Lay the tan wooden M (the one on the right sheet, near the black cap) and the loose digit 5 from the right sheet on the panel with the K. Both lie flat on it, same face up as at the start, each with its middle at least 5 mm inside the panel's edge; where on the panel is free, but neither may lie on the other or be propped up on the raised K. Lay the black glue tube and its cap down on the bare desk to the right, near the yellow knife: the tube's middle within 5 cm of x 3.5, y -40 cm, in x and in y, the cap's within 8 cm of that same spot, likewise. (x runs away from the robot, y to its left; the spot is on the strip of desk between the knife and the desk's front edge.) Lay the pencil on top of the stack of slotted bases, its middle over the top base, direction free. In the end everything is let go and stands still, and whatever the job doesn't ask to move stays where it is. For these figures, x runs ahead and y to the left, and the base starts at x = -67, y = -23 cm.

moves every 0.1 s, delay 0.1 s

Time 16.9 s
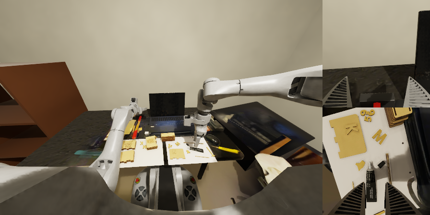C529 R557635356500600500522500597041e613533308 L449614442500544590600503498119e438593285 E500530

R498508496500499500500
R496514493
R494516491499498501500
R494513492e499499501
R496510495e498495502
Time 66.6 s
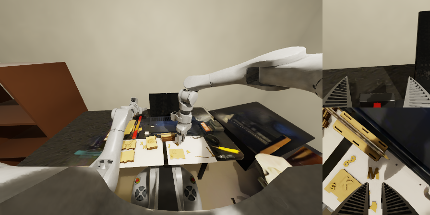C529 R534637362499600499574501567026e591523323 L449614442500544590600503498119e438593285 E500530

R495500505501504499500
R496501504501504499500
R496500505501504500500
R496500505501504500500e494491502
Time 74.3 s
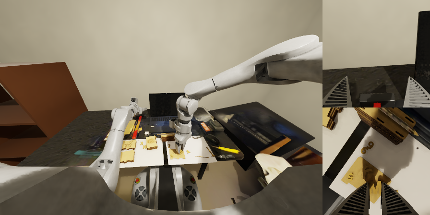C529 R531641347500600501578500562024e595518321 L449614442500544590600503498119e438593285 E500530

R499506496
R500508495
R501507496
R502507498
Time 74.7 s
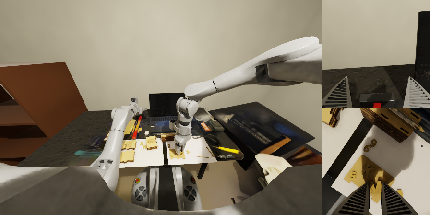C529 R530642345499600500579500562024e596519321 L449614442500544590600503498119e438593285 E500530

R503506500
R503505500
R503504499
R503504499
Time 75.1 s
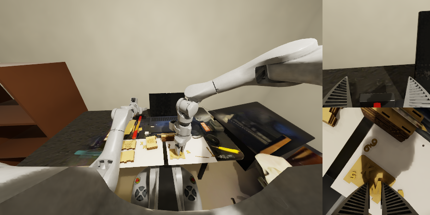C529 R530643345499600500579500562024e596519321 L449614442500544590600503498119e438593285 E500530

R502504500
R503504500
R503503500
R502503499
R502503499
R502503499
R503503499
R503503500
R502503500
R502503500
R502502499
R501502500
R501502500
R502502500
R502502499
R501502499
R501502500
R502502500
R502502499500501500514
R502502499500501500509
R502502500
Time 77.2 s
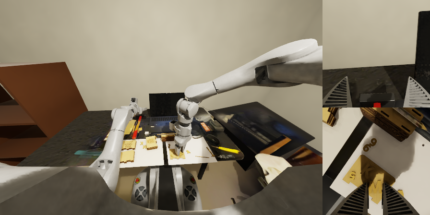C529 R530643345499600501579500561031e596519321 L449614442500544590600503498119e438593285 E500530

R502502500
R501502500
R501502500
R502495499
R501488499
R506477500
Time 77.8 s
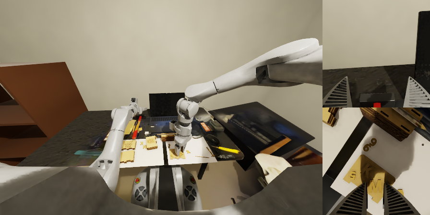C529 R530642345499600500579500561034e597518320 L449614442500544590600503498119e438593285 E500530

R510468501
R523467501
R535471501
R538477500
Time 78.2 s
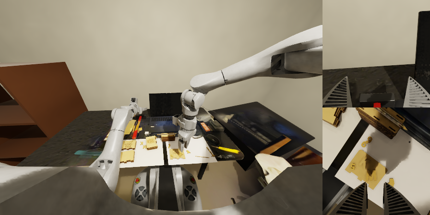C529 R536631344499600500579500561034e602512317 L449614442500544590600503498119e438593285 E500530

R533482500
R528486500
R517492500
R514494500
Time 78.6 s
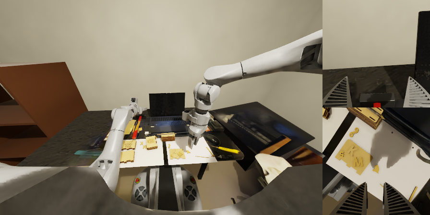C529 R549623344499600501579500561034e611509309 L449614442500544590600503498119e438593285 E500530

R515494499
R515494499
R512495499
R510497499
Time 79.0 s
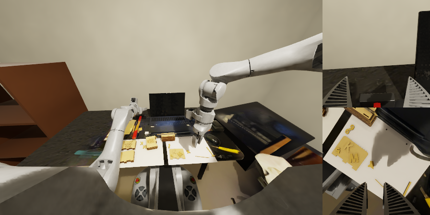C529 R554621344499600501579500561034e614508306 L449614442500544590600503498119e438593285 E500530

R508498499
R508498499e502493496
R508497499e502492496
R507495502
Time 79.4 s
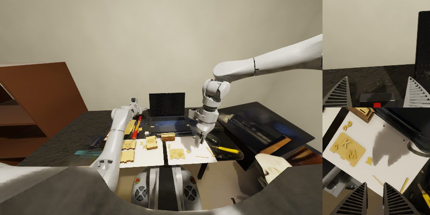C529 R557620343499600500579501561034e616507304 L449614442500544590600503498119e438593285 E500530

R506497501
R504500499
R502501499
R502501499
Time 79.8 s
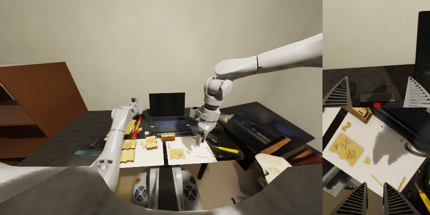C529 R558619344499600501579500561034e616507303 L449614442500544590600503498119e438593285 E500530

R502501500
R502501500
R502501500
R502501499
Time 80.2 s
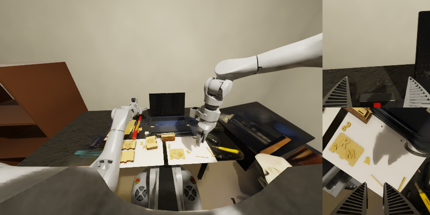C529 R558619344499600501579500561034e616507303 L449614442500544590600503498119e438593285 E500530

R502501499
hold
hold
hold
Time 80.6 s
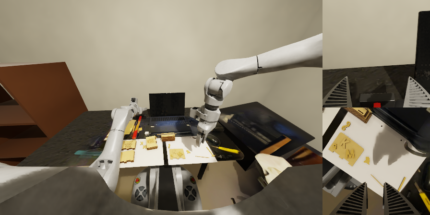C529 R558619344499600500579500561034e616507303 L449614442500544590600503498119e438593285 E500530

hold
hold
hold
hold
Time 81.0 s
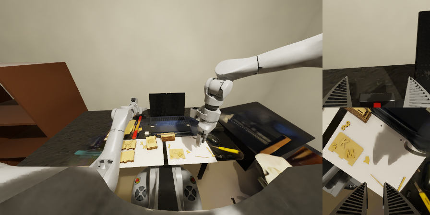C529 R558619344499600500579500561034e617507303 L449614442500544590600503498119e438593285 E500530

done
